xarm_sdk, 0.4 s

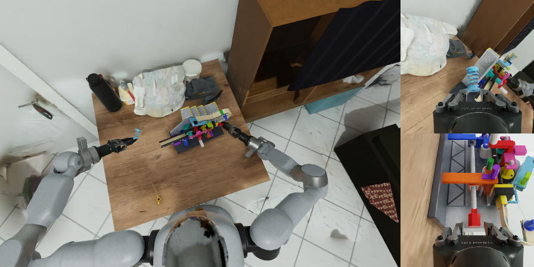R 581 -177 82, 64 77 4, -4 -2 100, 39. L 461 287 254, 47 -75 -46, -54 -66 53, 27. Camera 78 -21 1264, 36 -2 -93, -8 -100 -1
right.set_servo_cartesian([580.5, -177.4, 81.8, 87.7, 1.3, 140.3])
right.set_gripper_position(328)
left.set_servo_cartesian([461.0, 287.5, 253.6, 131.2, -45.5, 0.1])
left.set_gripper_position(224)

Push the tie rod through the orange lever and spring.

right.set_servo_cartesian([584.5, -173.1, 83.4, 87.6, 1.3, 139.9])
right.set_gripper_position(0)
left.set_servo_cartesian([461.0, 287.6, 253.6, 131.1, -45.5, 0.1])
left.set_gripper_position(0)
